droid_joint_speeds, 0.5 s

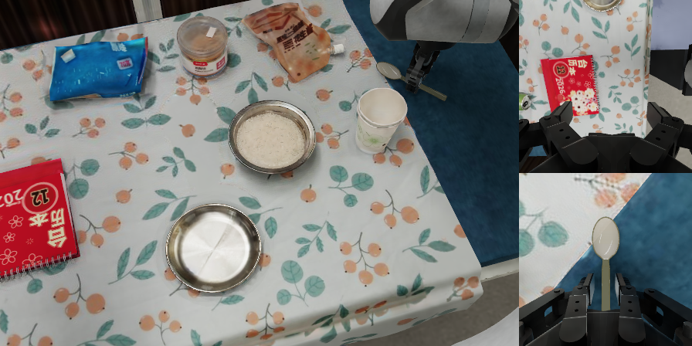R joints -15 31 -1 -120 2 151 -108, 555 -409 24, 0 0 -100, 72 -70 -1, 26. L joints 0 -41 -1 -154 0 113 45, 327 244 309, -1 2 -100, -100 2 1, 85. Camera 6 25 814, 47 -13 -87, -25 -97 1

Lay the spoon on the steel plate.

[-0.02, -0.01, 0.02, 0.00, 0.01, 0.00, -0.02, 0.81, 0.00, 0.00, 0.00, 0.00, 0.00, 0.00, 0.00, 0.00]
